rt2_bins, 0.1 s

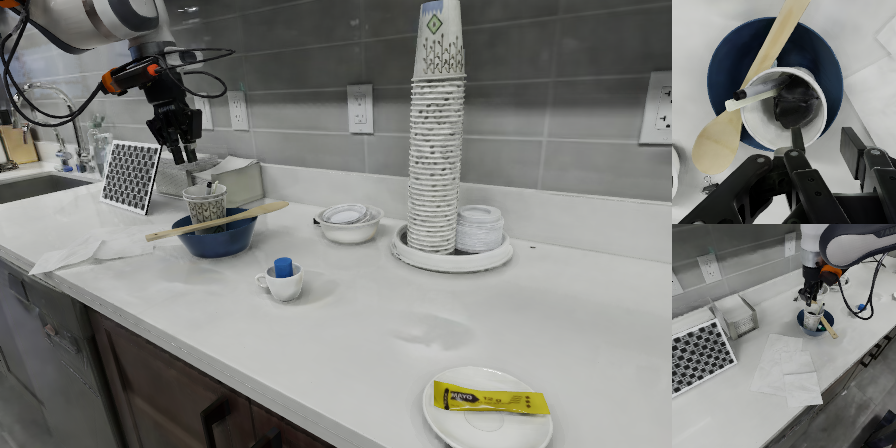R 619 179 198, 4 -14 -99, -18 97 -14, 33. Camera 130 -582 336, 75 57 -34, 59 -80 -6

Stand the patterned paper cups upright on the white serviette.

0 127 129 124 128 128 132 158
